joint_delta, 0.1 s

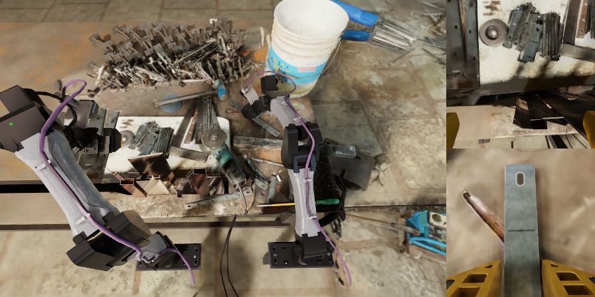R joints 7 153 131 -39 -26 -30, 602 -74 -1, 40 48 -78, 71 -70 -7, 27. L joints 40 89 108 -87 19 37, 276 381 289, 48 -2 -88, -3 -100 0, 93. Camera -41 41 810, 48 -1 -88, -1 -100 0

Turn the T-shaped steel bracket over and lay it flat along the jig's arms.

R500487499502503497473
